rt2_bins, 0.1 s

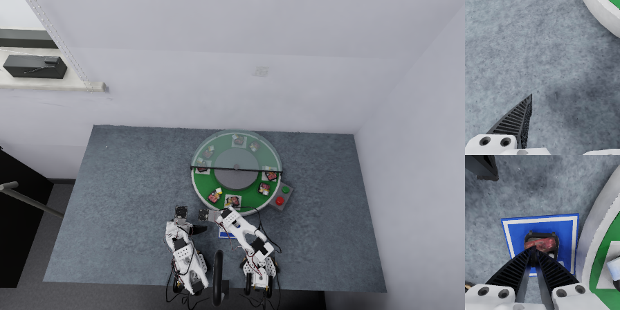R 133 -1 28, 2 -2 -100, 99 -10 3, 0. L 126 173 40, 56 28 -78, 9 -96 -28, 113. Camera -82 -7 974, 46 0 -89, 4 -100 2

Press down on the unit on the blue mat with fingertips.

0 127 126 135 126 130 128 255 128 128 128 128 128 128 0
